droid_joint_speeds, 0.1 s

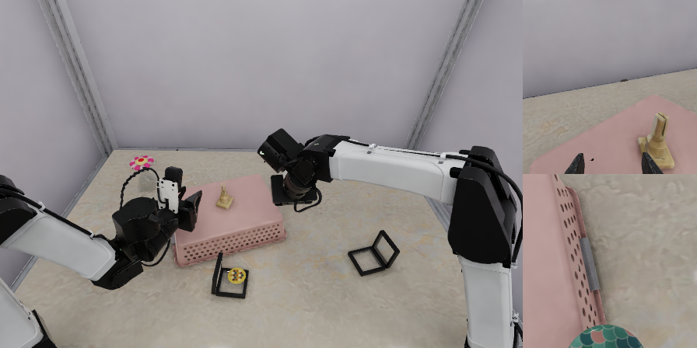R joints 51 116 101 -49 24 39, 362 -66 139, 55 5 -83, 10 -99 1, 43. L joints -42 93 25 65 -24 -1, 347 176 160, 95 -32 -6, -32 -95 0, 42. Camera -170 11 650, 77 -1 -64, 0 -100 2

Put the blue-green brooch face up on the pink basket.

[-0.03, 0.42, 0.68, -0.13, -0.18, -0.38, 0.67, 0.00, 0.00, 0.00, 0.00, 0.00, 0.00, 0.56]
